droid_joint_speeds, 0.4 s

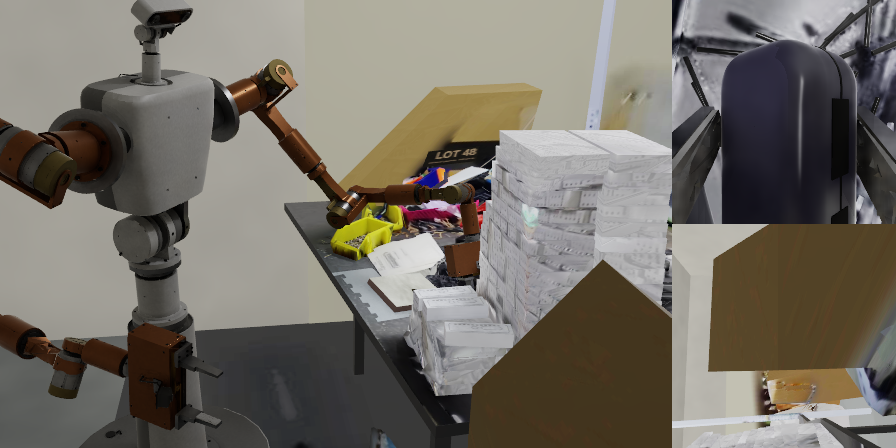R joints 72 -101 -65 -114 74 13 27, 492 -475 231, 100 -3 -8, -8 0 -100, 84. L joints 47 81 -91 -66 -28 84 31, 709 464 34, 26 -23 -94, -68 -74 -1, 43. Base. Camera 1064 -1281 876, -38 86 -34, 91 41 0

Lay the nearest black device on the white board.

[0.00, 0.00, 0.00, 0.00, 0.00, 0.00, 0.00, 0.00, 0.24, -0.02, 0.01, -0.68, 0.03, 0.28, -0.13, 1.00, 0.000, 0.000, -0.005]
